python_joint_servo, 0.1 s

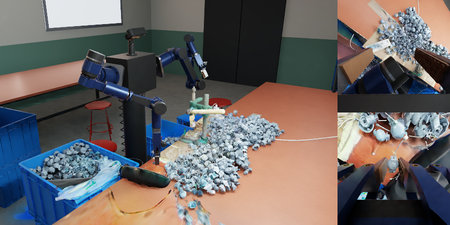R joints -13 31 -97 93 66 9, 395 -345 66, 0 -1 -100, 65 -76 1, 22. L joints -104 -81 -149 124 -155 159, 231 526 335, 52 1 -86, 54 -78 32, 75. Camera 1238 -1480 860, -53 78 -34, 83 56 0
right.servo_j([-0.235, 0.539, -1.694, 1.616, 1.152, 0.162])
right.gripper.move(0.022)
left.servo_j([-1.816, -1.409, -2.608, 2.162, -2.712, 2.767])
left.gripper.move(0.075)

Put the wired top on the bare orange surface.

right.servo_j([-0.299, 0.551, -1.644, 1.603, 1.108, 0.052])
right.gripper.move(0.000)
